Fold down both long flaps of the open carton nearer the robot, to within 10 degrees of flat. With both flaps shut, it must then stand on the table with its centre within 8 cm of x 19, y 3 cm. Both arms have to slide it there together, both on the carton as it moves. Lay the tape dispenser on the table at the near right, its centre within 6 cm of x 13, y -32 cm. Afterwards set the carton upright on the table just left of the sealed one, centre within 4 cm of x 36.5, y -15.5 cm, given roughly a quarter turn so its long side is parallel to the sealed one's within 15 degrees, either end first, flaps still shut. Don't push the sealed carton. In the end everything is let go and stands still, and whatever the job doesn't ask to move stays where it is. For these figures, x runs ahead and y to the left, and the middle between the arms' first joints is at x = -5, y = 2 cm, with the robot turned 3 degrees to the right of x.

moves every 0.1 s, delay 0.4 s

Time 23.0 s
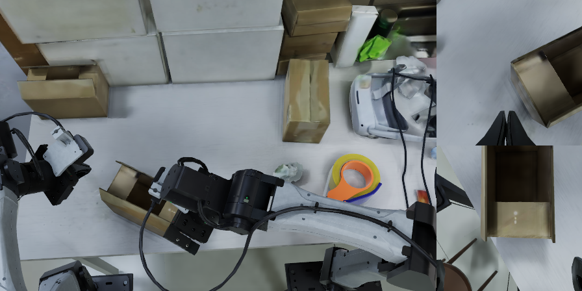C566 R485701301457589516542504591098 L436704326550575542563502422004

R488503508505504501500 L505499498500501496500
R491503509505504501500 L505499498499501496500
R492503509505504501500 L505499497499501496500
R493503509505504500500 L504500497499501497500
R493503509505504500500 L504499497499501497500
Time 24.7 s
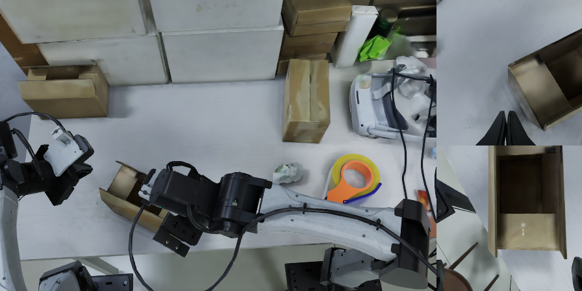C566 R481701301456588517543504590098 L437704325553574542562500422004

R494504509505503500500
R494504509505503500500
R494504509505503500500
R495504508505503500500
R494504509505503500500
R495504507504503500500
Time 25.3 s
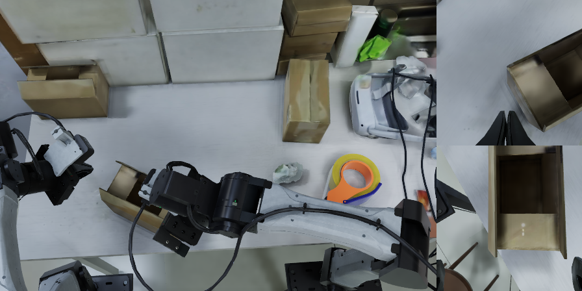C566 R481701301456588517543504590098 L437704325553574542562500422004

R496505506503503500500
R496504505503503500500
R497504505503503499500
R497505505503502499500
R497505505503502499500
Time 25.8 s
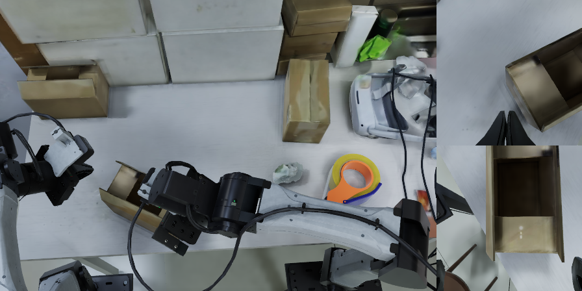C566 R480701302456588518543503590098 L437704325554573541562499422004

R497504505503502499500
R497504505503502499500
R498506507503502499500
R499508510503501499500
R497516514
R495525517503499499500
R493535517502499499493
R490539514502499499493
R489532509502499500486
R490523506502499501486
R493517505502500501486
